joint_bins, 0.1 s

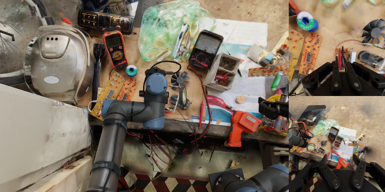R joints -73 -53 -112 -77 81 15, 370 -338 430, 49 -1 -87, -1 -100 1, 88. L joints -105 -110 -110 -49 90 -3, 488 1 52, -1 0 -100, -22 -97 0, 19. Camera 352 70 1115, 14 -3 -99, -18 -98 0

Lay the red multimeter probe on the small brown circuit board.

128 128 128 128 128 128 253 128 131 129 125 128 128 90
